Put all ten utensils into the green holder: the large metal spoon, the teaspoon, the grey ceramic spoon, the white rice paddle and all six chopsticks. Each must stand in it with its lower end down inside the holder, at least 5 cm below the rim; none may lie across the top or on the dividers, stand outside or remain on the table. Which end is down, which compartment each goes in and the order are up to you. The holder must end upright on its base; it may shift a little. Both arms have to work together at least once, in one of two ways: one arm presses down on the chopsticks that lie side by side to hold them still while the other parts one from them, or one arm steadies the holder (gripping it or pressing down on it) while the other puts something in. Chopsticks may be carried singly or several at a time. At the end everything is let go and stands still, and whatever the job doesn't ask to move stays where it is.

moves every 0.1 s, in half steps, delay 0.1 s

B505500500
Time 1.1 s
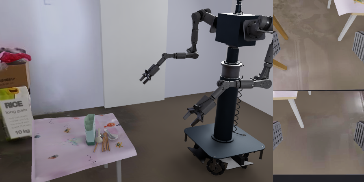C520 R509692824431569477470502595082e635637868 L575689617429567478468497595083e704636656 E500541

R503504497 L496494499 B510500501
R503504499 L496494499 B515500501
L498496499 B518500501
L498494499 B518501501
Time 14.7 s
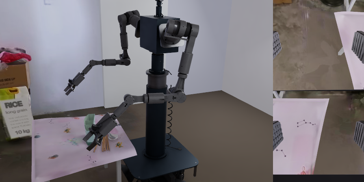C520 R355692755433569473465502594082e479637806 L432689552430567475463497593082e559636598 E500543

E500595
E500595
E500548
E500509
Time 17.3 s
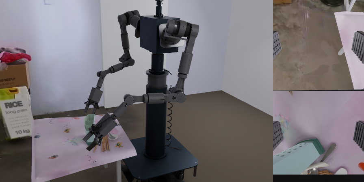C520 R410720713470584455550554568082e486637802 L431689551430567475463497593082e559636598 E500560

R581518463490522470500e509500495
R578518466492520471500e507500494
R574514471492520476500e508500497
R568512475496520477500e507500498
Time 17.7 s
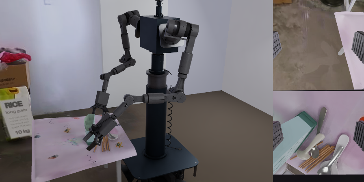C520 R428725705481586453572545553082e488637801 L431689551430567475463497593082e559636598 E500560

R563512477497516480500e506500496
R553508480496514483500e505500498
R546506486498512484500e505500498
R536504491499510487500e503500497
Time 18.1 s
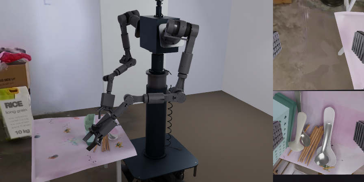C520 R441727701488587452584534541082e489637801 L431689551430567475463497593082e559636598 E500560

R524504492499508491500e503500499
R515502495e503500499
R505500498e502500501
hold
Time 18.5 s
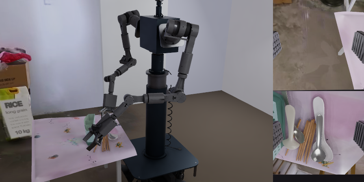C520 R445728699490587452588530537082e490637800 L431689551430567475463497593082e559636598 E500560

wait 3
R501504496500500500492
R500506494500500500492
R501506492500500500493e474500507
R500504494e466500510
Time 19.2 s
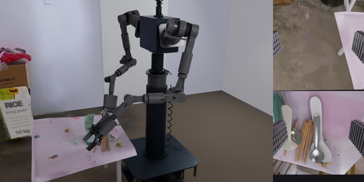C520 R447729699491588453588529537073e489637800 L431689551430567475463497593082e559636598 E500560

R498504495500498500495
R500506494500500500495
R501506492500500500495
R502504494e474498505
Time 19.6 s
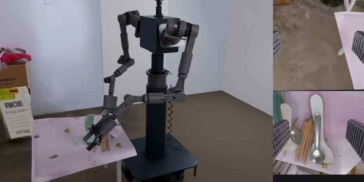C520 R446730698491588453588529537067e485637800 L431689551430567475463497593082e559636598 E500560

R500504494500500500493e469498507
R498506493499498502493
R498506493500498500495
R502506494
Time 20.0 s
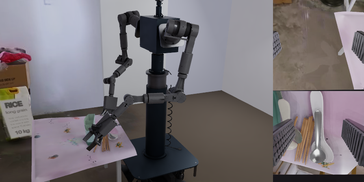C520 R447731696491587452588529537058e481636800 L431689551430567475463497593082e559636598 E500560

R500504494500500500495
R500506494500500500495e478498500
R499506491e472498500
R498504493
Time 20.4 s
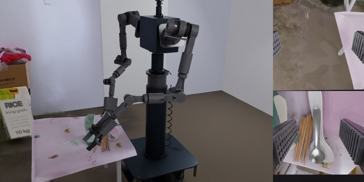C520 R447732694492587452588529537053e479636799 L431689551430567475463497593082e559636598 E500560

R500504494500500500493
R500506494500500500493
R501506492500500500495
R500504494e479498498
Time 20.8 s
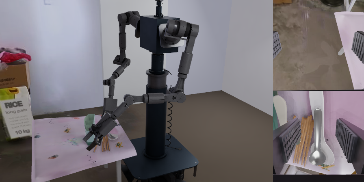C520 R447733693492588452588529537044e477636798 L431689551430567475463497593082e559636598 E500560

R500504494500500500495e474496501
R498506493501498503495
R499506491
R502506494
